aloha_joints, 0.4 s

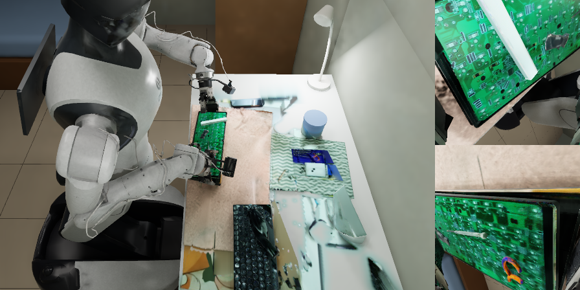R joints -101 -91 59 -112 -62 38 53, 284 47 36, 40 47 -79, -20 -80 -57, 120. L joints 103 -36 -89 -88 0 -34 -64, 260 334 42, 11 -69 -71, -28 -71 65, 120. Camera 290 -731 1116, 1 64 -77, 100 0 1
[1.800, -0.634, -1.553, -1.542, 0.001, -0.586, -1.124, 1.00, -1.764, -1.587, 1.032, -1.960, -1.083, 0.662, 0.923, 1.00]

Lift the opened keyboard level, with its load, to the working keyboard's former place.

[1.829, -0.648, -1.556, -1.604, 0.026, -0.542, -1.101, 1.00, -1.766, -1.644, 1.027, -1.941, -1.137, 0.654, 0.944, 1.00]
